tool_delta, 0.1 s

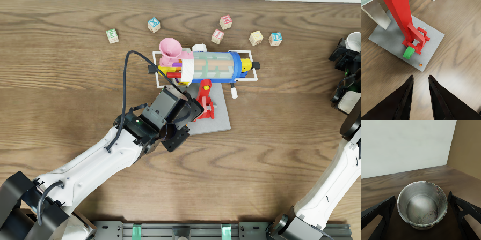R 598 819 529, 33 19 92, 94 0 -34, 100. L 25 763 234, 38 87 32, 64 0 -77, 30. Camera 856, 3 95 32, 100 -4 0

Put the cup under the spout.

R500500500500501501494 L500500500500500500499
